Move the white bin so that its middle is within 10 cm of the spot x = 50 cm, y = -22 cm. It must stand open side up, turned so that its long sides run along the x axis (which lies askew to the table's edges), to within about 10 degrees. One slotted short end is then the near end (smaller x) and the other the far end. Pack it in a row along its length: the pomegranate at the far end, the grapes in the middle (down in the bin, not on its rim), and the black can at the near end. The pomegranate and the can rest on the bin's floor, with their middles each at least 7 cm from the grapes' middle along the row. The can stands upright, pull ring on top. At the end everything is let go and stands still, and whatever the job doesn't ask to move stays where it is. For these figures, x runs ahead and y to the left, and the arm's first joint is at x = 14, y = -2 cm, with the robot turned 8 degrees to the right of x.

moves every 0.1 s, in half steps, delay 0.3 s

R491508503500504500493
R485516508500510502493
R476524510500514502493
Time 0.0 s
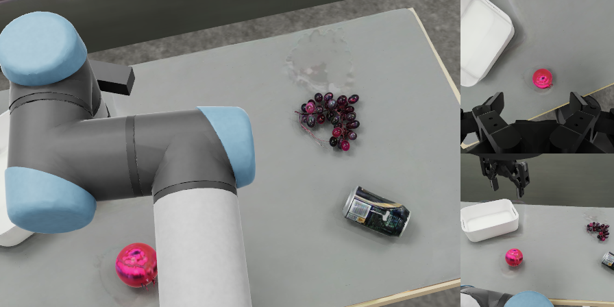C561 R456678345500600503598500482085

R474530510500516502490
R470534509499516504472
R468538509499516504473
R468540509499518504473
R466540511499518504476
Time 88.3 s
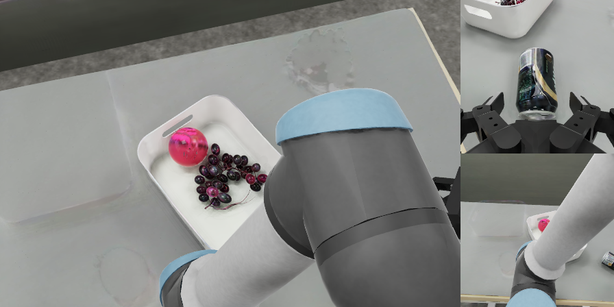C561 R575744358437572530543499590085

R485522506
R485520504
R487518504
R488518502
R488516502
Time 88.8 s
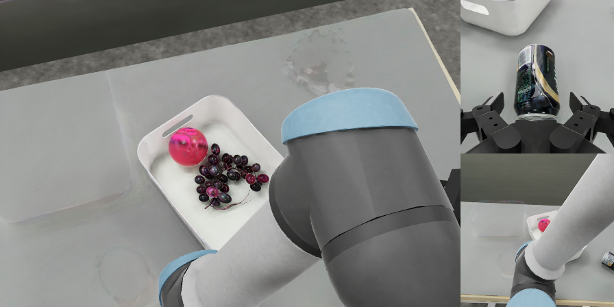C561 R573747359437572530543499590085

R489514502500500502500
R489512502
R489512502
R489510502
R489510502
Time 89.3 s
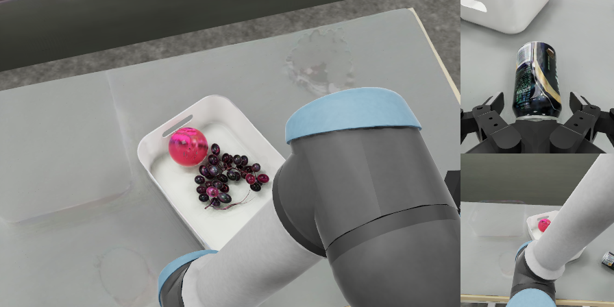C561 R572749359437572531543499590085

R489510502
R489510502
R489510502
R489510502
R489510502
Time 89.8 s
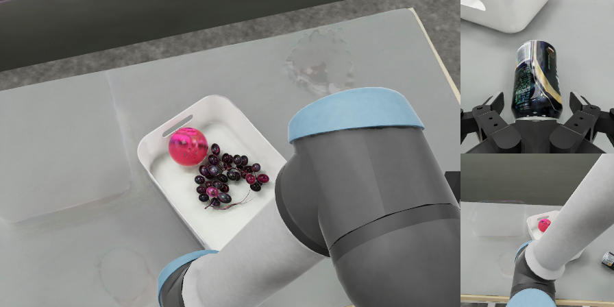C561 R572750359437571531543499590085

R489510502
R489510502
R490510500
R492508501
R492506501
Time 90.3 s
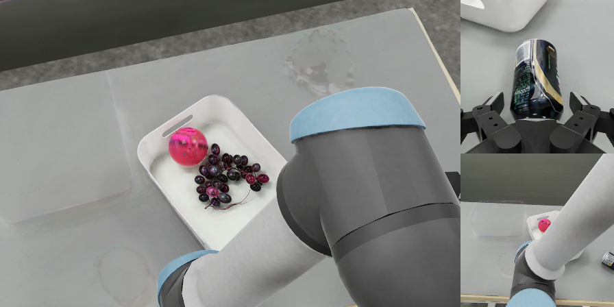C561 R571751360437571531543499590085

R492506501
R494504501
R494504501
R494502501
R496502499
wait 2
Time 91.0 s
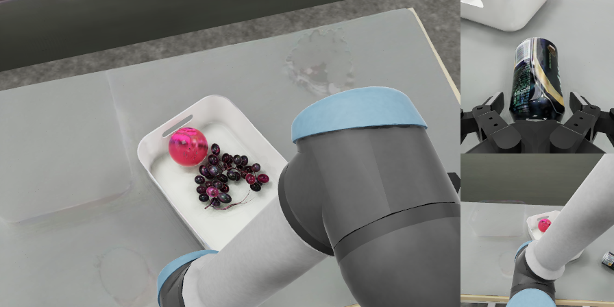C561 R571752360437571530543500590085

hold
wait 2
R500500500500500500460
R500500500500500500460
R500500500500500500460
hold
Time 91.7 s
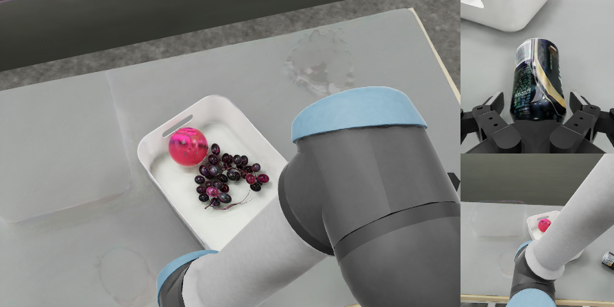C561 R570752360437571530543500590085

R500500500500500500460
R500496500500500500460
R502496500500500500460
R502496500500500500460
R502496500
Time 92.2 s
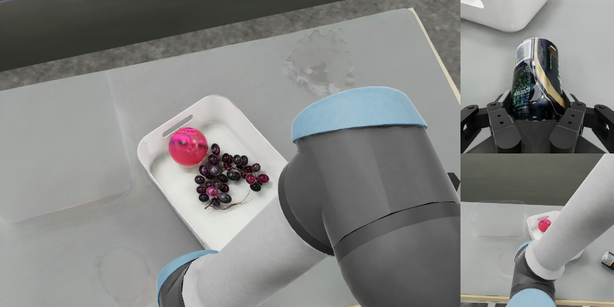C561 R570752360437571530543500590062

R502496500
R502496500
R504496501
R504472501498500498490
R502450500497500493490
R500420500492500485490
R496398499490500476490
R488386500483500465490
R478382499481500456490
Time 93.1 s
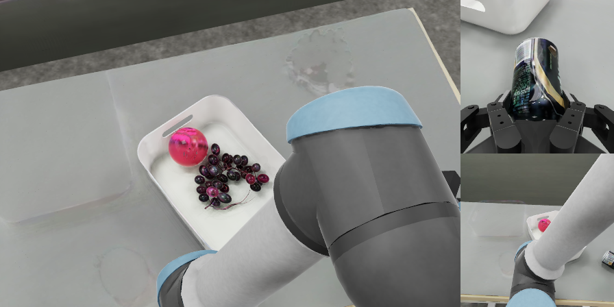C561 R570749360437572530543500590062

R464386496476500450490
R452392496474500445490
R436402496473500441490
R424410494473500441490
R426432494478500448490
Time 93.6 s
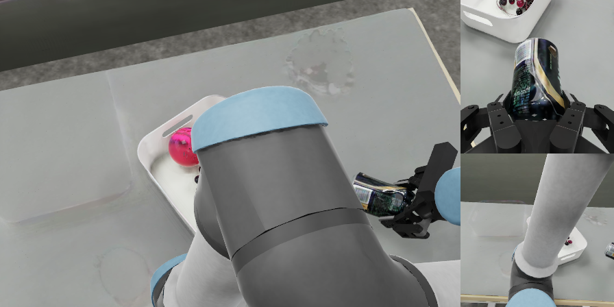C561 R569733360451584523543500590062

R432450495481500456490
R440464495485500465490
R446474496486500472490
R450478496488500474490
R462486496491500482490
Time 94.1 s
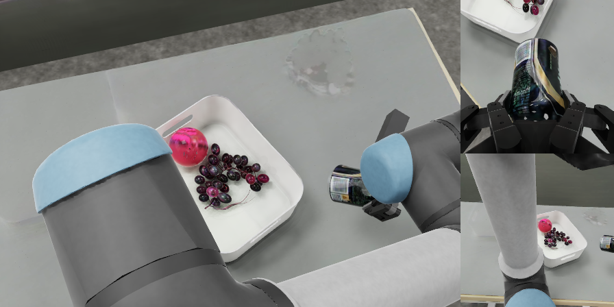C561 R558720359479597510543500590062

R462490496491498482490
R462492496491498482490
R458492497491498480490
R454492497489500478490
R452490496490500476490
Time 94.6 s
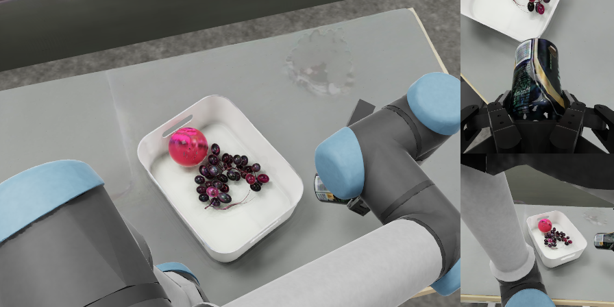C561 R552717358490599504542500591062

R462494496493500483490
R462494496493500483490
R460494496493500483490
R456494497491500480490
R454494497489500478490
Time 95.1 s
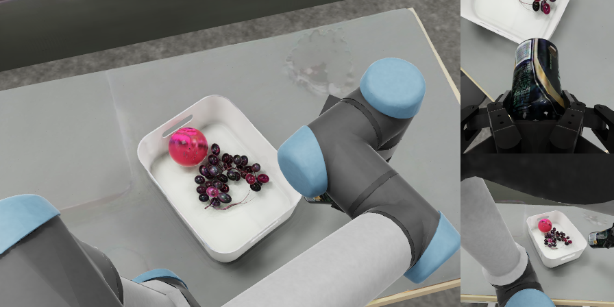C561 R546715358501600500542500591062

R452494496490500476490
R460496496491500482490
R460496496491500482490
R460496496491500482490
R456496495491500480490
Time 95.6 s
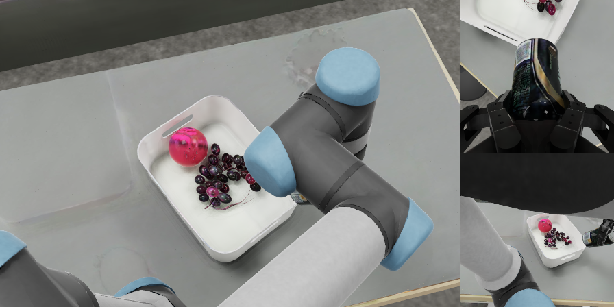C561 R540714358511599495542500591062

R454494495489498478490
R452494494490498476490
R462496496491498482490
R460496496491500482490
R458496495491500482490
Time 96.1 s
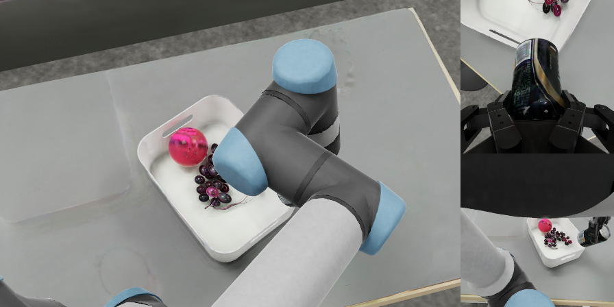C561 R535712358521597490542500591062

R456496495491500480490
R454496497489500478490
R454496497490500476490
R462496498491500482490
R462496498491500480490
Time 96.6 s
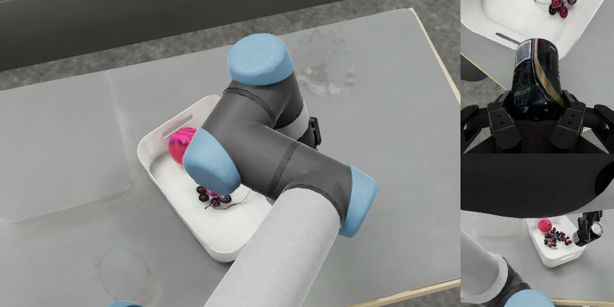C561 R528711357531594486541500591062

R462498498491500480490
R458498497491500480490
R456498499489498478490
R458498499489498478490
R464498498491498482490
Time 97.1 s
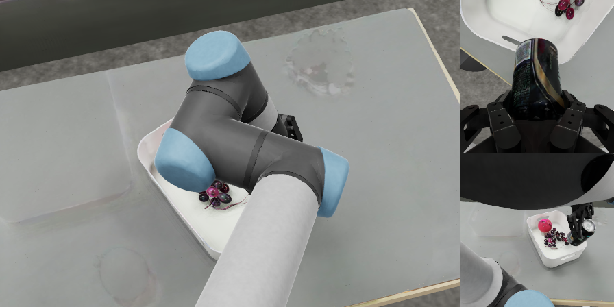C561 R522710356541589481542500591062

R466502499493500483490
R468504499492500485490
R470506499492500485490
R472508500492500485490
R474508500494500487490
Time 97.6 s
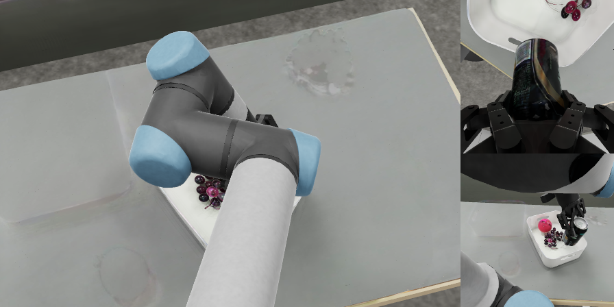C561 R516710356550583477541500591062

R478508501494500487490
R480506501494500489490
R482506499496500489490
R482506499495500491490
R486506500497500493490
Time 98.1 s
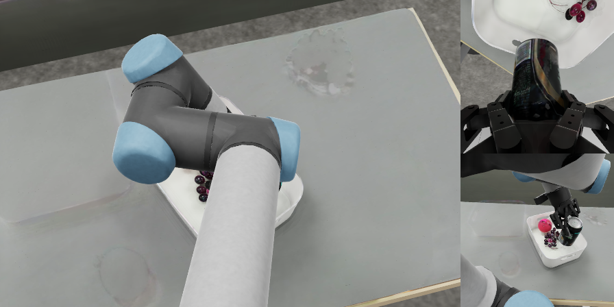C561 R512711356556579474541500591062

R488506500497500493490
R490506500497498493490
R490508500497498493490
R490508500497500493490
R492508501497500495490
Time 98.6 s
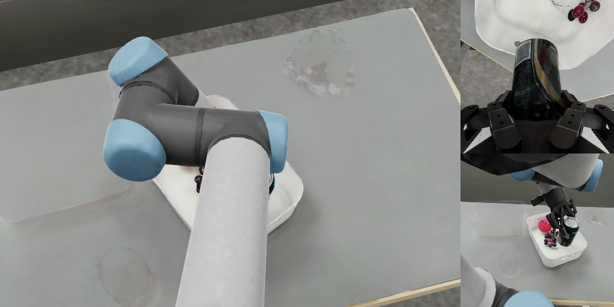C561 R510711356559576473541500591062

R492508501497500495490
R492508501
R494508501497500495490
R494508501
R494506501497500495490
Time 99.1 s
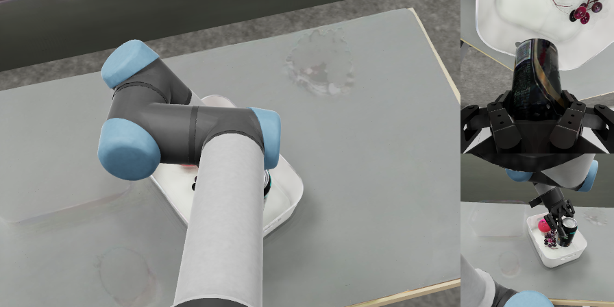C561 R509712356561574472541500591062

R492506501
R492506501497500495490
R492508499497500493490
R492508499497500493490
R494506499
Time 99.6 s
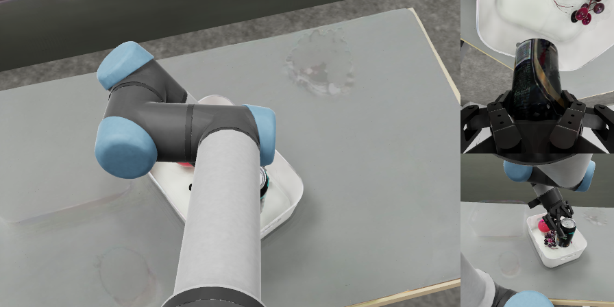C561 R508713356563572471541501591062

R496506501
R498504502
hold
hold
hold
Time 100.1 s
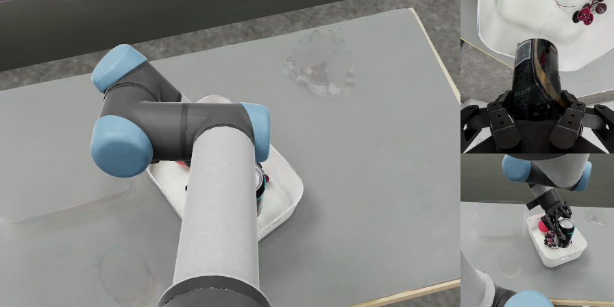C561 R507713356565570470541501591062

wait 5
R500512500
R500524498
R500534498
R503544496
R503544496
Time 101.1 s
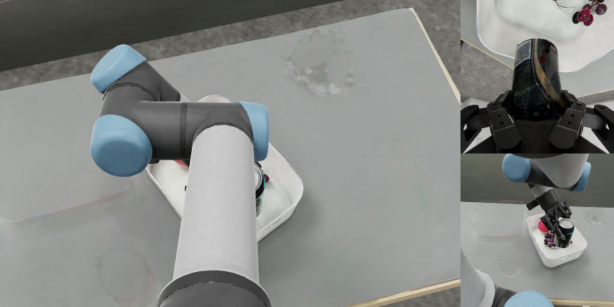C561 R507714356565570470541501591062

R503546496
R503548494
R501550494
R501550494
R501550494
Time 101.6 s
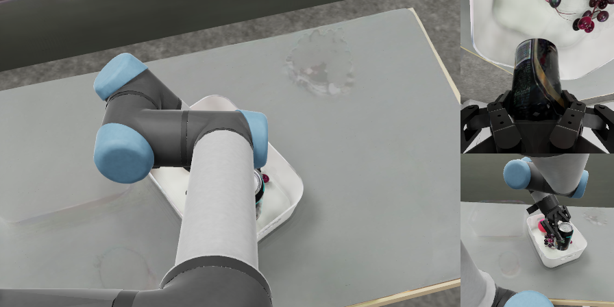C561 R507720356565570471541500591062

R503546494
R503544494
R503536494
R501532494
R501530494
